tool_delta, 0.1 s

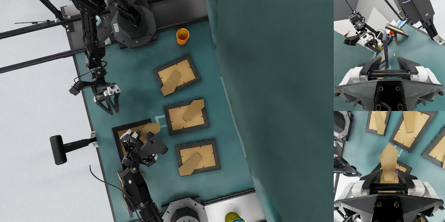R -94 791 -71, 10 88 46, 66 29 -69, 45. L -214 798 31, 36 12 -92, -63 76 -14, 51. Camera 940, 0 100 4, 100 0 0

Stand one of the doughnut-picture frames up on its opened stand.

R501500499500500501455 L509492501502502498501
